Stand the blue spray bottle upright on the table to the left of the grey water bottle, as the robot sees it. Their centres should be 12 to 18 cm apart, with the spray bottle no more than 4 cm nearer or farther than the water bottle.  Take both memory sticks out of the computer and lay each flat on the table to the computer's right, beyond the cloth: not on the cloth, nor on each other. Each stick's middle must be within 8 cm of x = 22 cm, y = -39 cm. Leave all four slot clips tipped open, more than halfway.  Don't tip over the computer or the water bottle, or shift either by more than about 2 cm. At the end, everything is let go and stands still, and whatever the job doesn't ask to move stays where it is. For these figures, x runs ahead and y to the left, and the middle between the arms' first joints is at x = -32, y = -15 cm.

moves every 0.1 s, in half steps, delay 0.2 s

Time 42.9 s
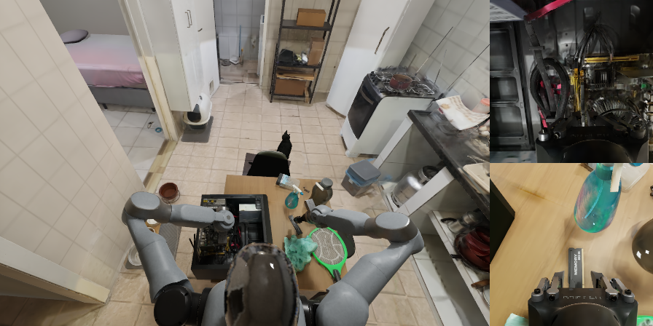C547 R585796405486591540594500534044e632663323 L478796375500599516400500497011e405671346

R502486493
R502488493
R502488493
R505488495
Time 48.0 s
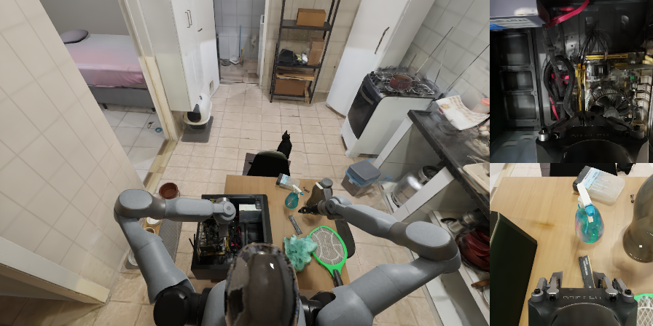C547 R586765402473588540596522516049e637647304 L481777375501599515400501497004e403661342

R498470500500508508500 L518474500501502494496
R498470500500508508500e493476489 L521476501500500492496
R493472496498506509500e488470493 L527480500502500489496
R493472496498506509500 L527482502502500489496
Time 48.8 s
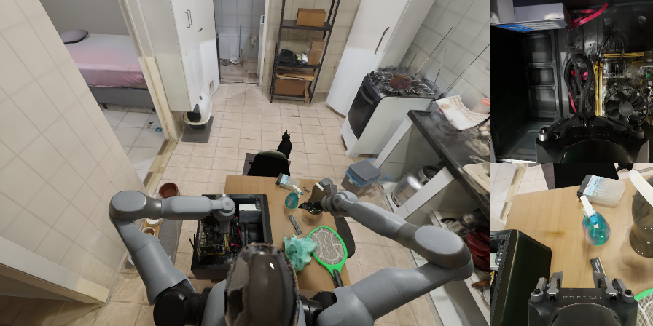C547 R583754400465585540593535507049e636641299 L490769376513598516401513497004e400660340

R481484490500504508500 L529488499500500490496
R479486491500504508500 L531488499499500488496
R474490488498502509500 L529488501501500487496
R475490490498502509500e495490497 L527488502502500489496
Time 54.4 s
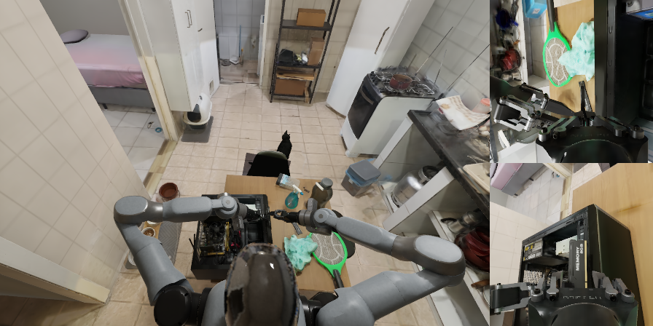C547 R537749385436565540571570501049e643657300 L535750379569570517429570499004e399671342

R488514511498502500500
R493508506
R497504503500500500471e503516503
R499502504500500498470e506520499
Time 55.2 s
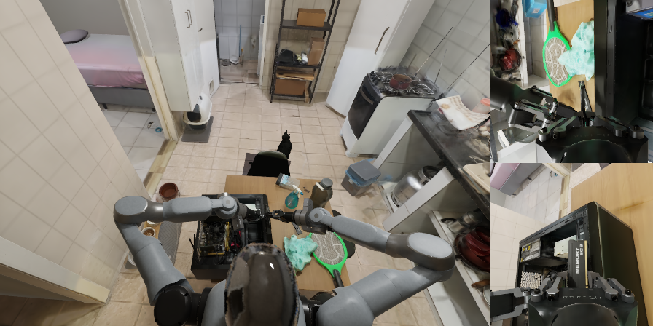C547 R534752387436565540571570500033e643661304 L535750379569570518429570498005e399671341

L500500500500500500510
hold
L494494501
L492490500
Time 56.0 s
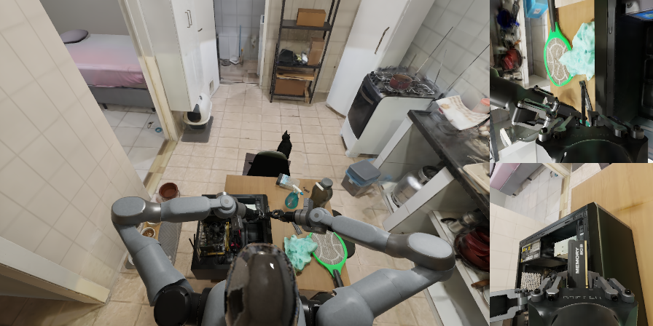C547 R534752387436566540571570500033e643662303 L534748379569570518429571498015e397671340

L494492499
L494492499
L492492502
L494494501
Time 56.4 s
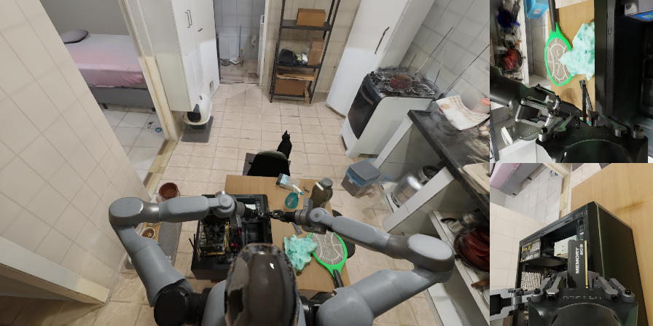C547 R534752387436565540571570500033e644663303 L533746379569570518429571498015e396670339

Re507518494 L494494499
Re507518494 L494492499
L494492499
L494492501
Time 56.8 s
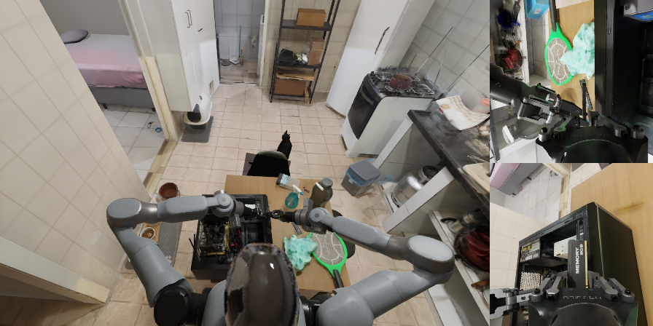C547 R534752387436565540571570500033e644665302 L531745379569570518429570498015e395670338

L494492499
L494492501
L496494501
Re505512495
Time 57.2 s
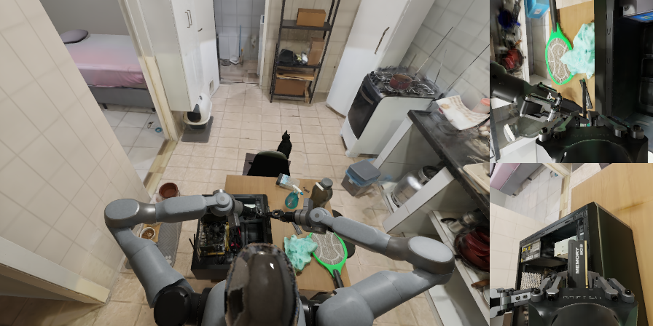C547 R534752387436565540571570500033e644666302 L530743379569570518429571498015e394669337

Re503510495
hold
hold
hold
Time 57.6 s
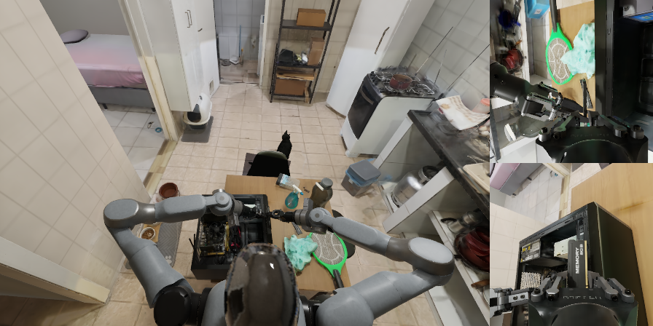C547 R534752387436565540571570500033e645666302 L530743379569570518429570498015e394669337

R524500513500496492490
R545500524502492483490
R563496538505492478490
R567498537505490476490
R565498538505492476490e498494500
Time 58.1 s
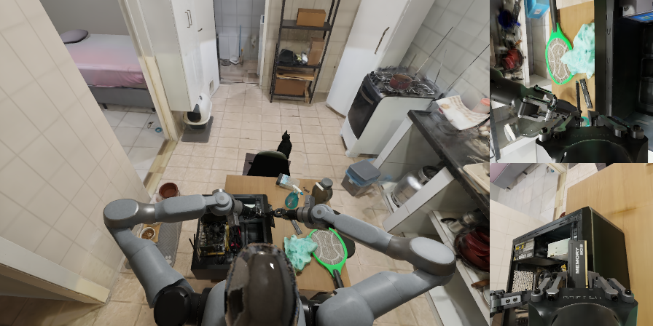C547 R541752390440571538577563504033e644665302 L530743379569570518429570498015e394669337

R565504540506492474490e496494507
R563506538506490474490
R560508537505490476490
R551528533505490478490
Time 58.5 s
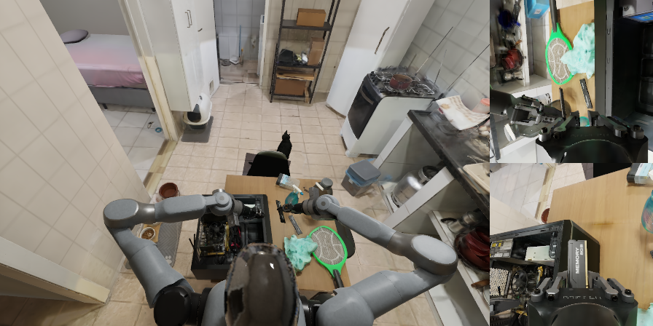C547 R554753397451580536587548512033e643663303 L530743379569570518429570498015e394669337

R542550531505492478490
R539562524503492477490e474484543
R525568519502492481490e472486546
R516572515502494483490
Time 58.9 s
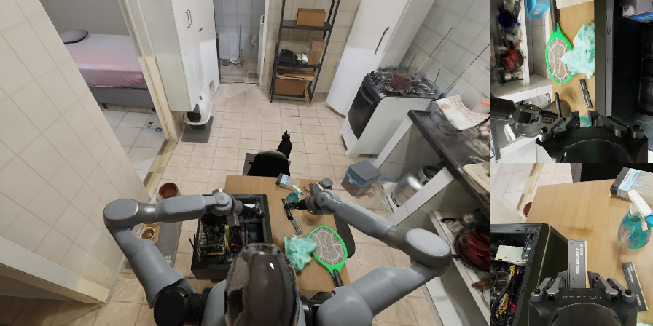C547 R564763404463586536593531520033e640661309 L530743379569570518429570498015e394669337

R511578510503494485490
R505556505502496489490
R505554505500496492490
R507564511503496489490e473508542
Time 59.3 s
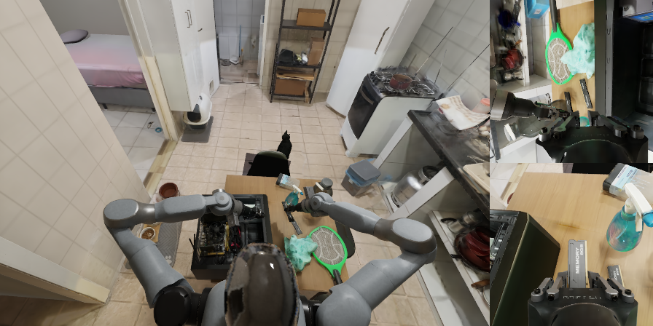C547 R566774406469588537594523524033e636661317 L530743379569570518429570498015e394669337

R508580508501496487490e468516547
R505558503500496490490
R506554507502496489490
R507564511503494487490
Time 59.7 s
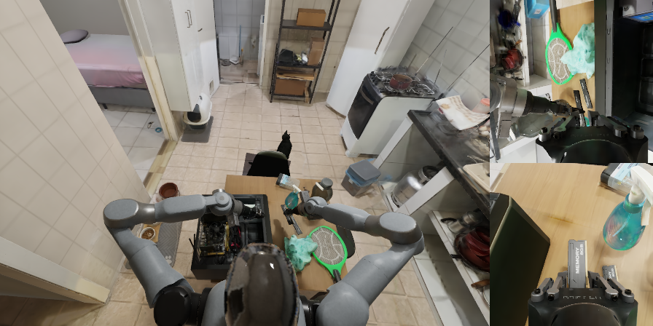C547 R567786408474589537595516527033e631664324 L530743379569570518429570498015e394669337

R506580507501494487490
R505556505502496491490
R506554507502496489490
R507562511503496487490
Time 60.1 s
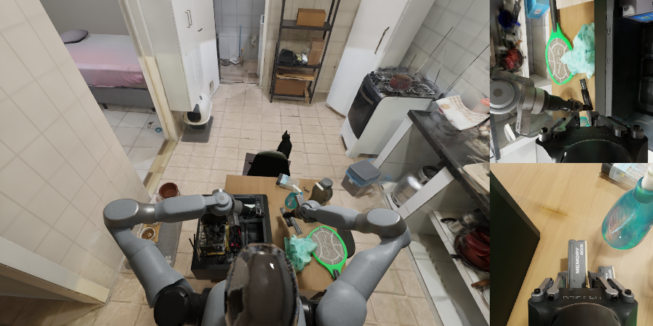C547 R568799410481590539595507531033e626670331 L530743379569570518429570498015e394669337

R503560505502496489490e485544522
R504546501501498494490e493538512
R501528506501500498490
R501520506501498496490
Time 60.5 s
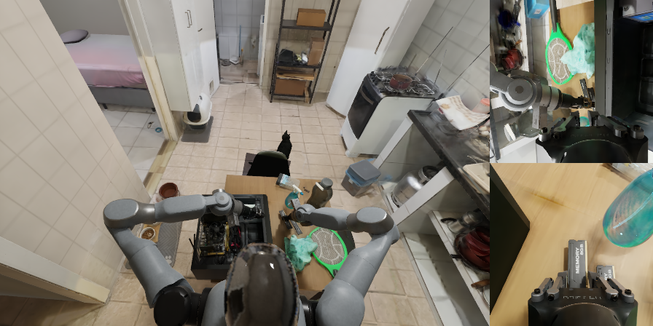C547 R569808411485591539594501533033e623674334 L530743379569570518429570498015e394669337

R500512502500498498514
R500506500500500498512
R501504498500500500510
R499504496
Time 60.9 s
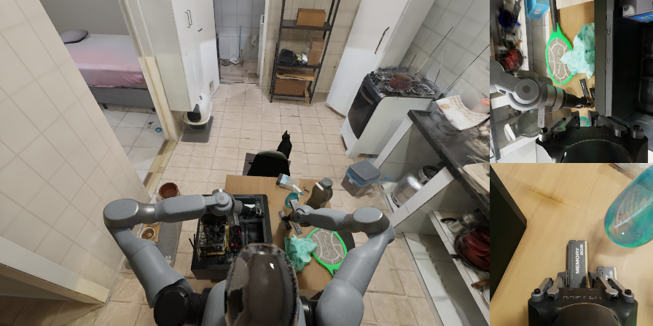C547 R569810412486591540594500534042e622676335 L530743379569570518429570498015e394669337

R503482489
R507460480
R508426473
R508410467
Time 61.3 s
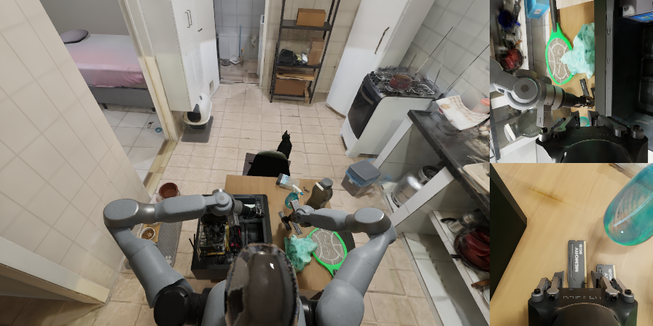C547 R570807410486591540594500534044e625674332 L530743379569570518429570498015e394669337

R507412469e545464442
R506426472e539472447
R500458484
R497482495
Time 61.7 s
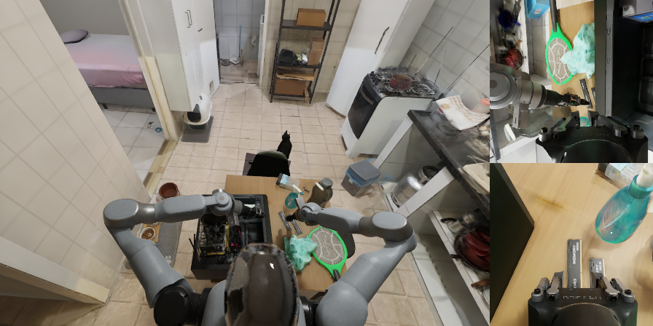C547 R573791404486591539594500534044e631667325 L530743379569570518429570498015e394669337

R499500496
hold
hold
hold
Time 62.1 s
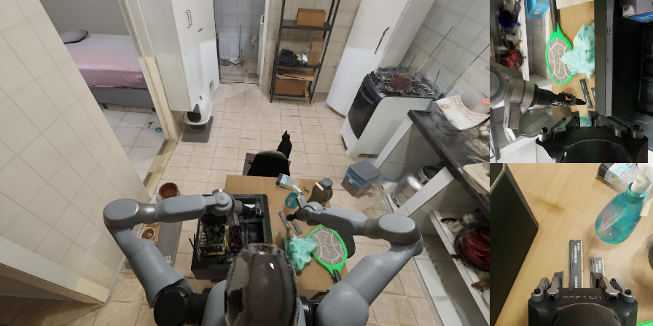C547 R572789404486591540594500534044e633665322 L530743379569570518429570498015e394669337

hold
hold
hold
hold
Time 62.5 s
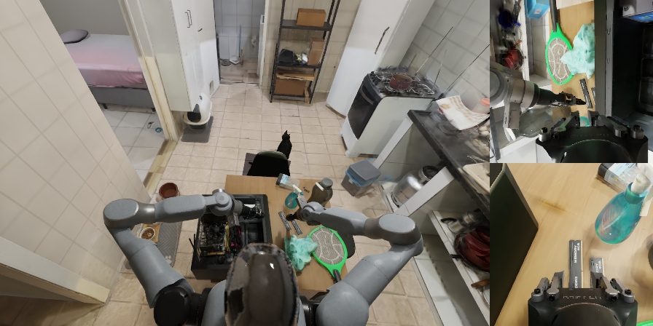C547 R572789404486591540594500534044e633665322 L530743379569570518429570498015e394669337

hold
hold
hold
hold
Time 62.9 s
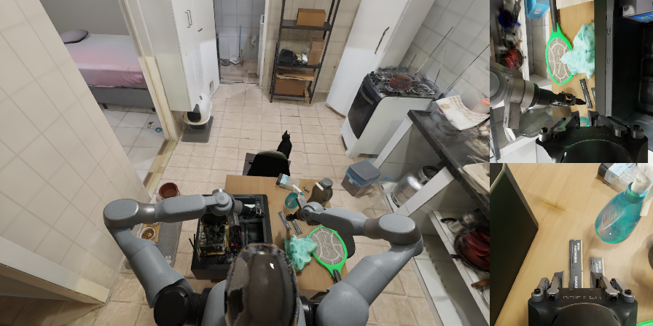C547 R572789404486591540594500534044e633665322 L530743379569570518429570498015e394669337

hold
hold
hold
hold
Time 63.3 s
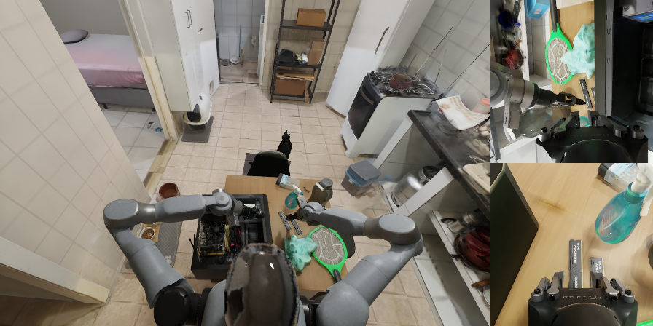C547 R572789404486591540594500534044e633665322 L530743379569570518429570498015e394669337

done
